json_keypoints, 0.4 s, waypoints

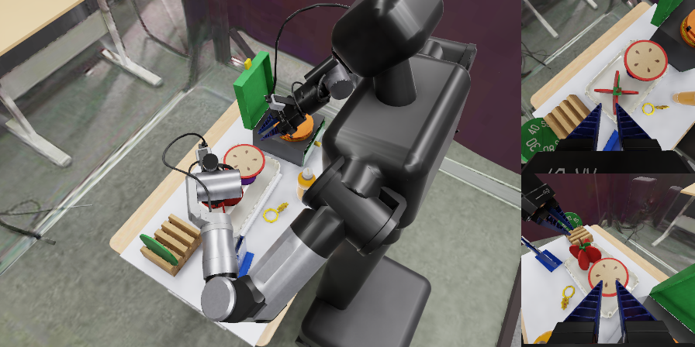R 355 -81 212, 53 62 -58, 76 -65 0, 26. L 379 149 186, 38 -39 -84, -69 -72 2, 29. Camera -57 585 1182, 29 -47 -84, -85 -53 0
{"right": {"points": [291.3, -155.6, 280.9, 337.3, -66.0, 211.6, 372.2, -95.8, 211.6]}, "left": {"points": [332.7, 194.9, 286.4, 361.7, 130.8, 186.1, 395.6, 166.3, 185.2]}}

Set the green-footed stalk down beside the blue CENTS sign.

{"right": {"points": [291.0, -155.5, 281.0, 336.8, -65.9, 211.8, 372.1, -95.9, 211.8]}, "left": {"points": [329.5, 176.3, 286.2, 356.3, 108.9, 187.3, 393.3, 142.4, 187.1]}}
